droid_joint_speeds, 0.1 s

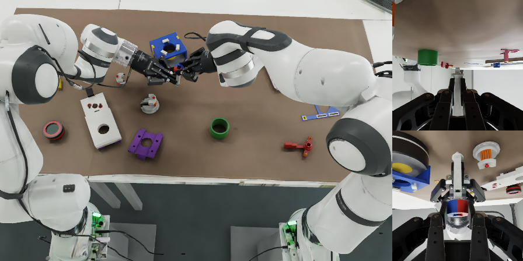R joints 48 6 -9 -125 87 153 73, 480 65 177, 21 77 -60, -96 27 2, 32. L joints 6 21 -22 -120 -65 110 -44, 486 92 100, -26 -88 -39, 96 -27 -1, 11. Camera -181 9 1031, 44 0 -90, 3 -100 2

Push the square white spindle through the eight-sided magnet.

[0.00, 0.00, -0.01, 0.00, -0.01, -0.01, 0.01, 1.00, 0.00, 0.00, 0.00, 0.00, 0.00, 0.00, 0.00, 1.00]
